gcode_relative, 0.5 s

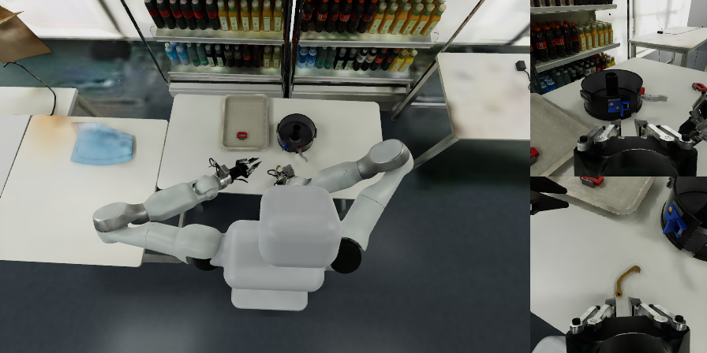R 383 -30 50, 45 24 -86, 49 -87 1, 19. L 429 76 151, 59 -70 -41, -76 -64 -1, 21. Camera -42 17 1303, 32 2 -95, 3 -100 -1

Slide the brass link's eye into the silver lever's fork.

T1 G91 G1 X4.3 Y4.1 Z-7.5 A0.0 B0.9 C0.0 S18.5
T2 G91 G1 X0.0 Y0.0 Z0.0 A0.0 B0.0 C0.0 S21.9
